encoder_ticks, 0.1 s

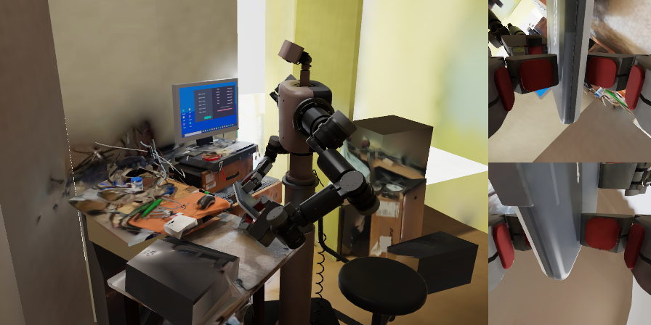R joints -133 116 -146 109 26 -31 -29, 291 189 197, 43 90 -4, -61 33 72, 0. L joints -44 -19 82 -95 -158 71 -101, 256 264 166, 21 -95 -22, 68 30 -67, 0. Camera 440 1775 919, -10 -93 -34, -99 10 0
533,3373,384,3290,2342,1693,1717,0,1542,1828,2978,971,254,2854,900,0

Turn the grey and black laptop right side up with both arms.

489,3416,378,3284,2283,1687,1745,0,1528,1823,2987,966,275,2838,844,0
